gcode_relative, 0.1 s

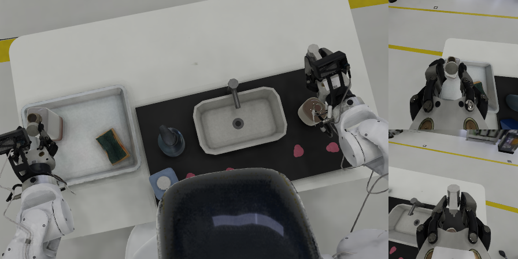R 452 -311 248, 92 22 -33, 25 -97 6, 31. L 386 369 225, 88 16 -44, 18 -98 0, 30. Camera 160 20 1348, 15 -2 -99, -16 -99 0

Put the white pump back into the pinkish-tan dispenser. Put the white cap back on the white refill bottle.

T1 G91 G1 X-10.7 Y-2.8 Z-1.4 A0.6 B-1.4 C-0.3 S0.0
T2 G91 G1 X0.0 Y0.0 Z0.0 A0.0 B0.0 C0.0 S0.0
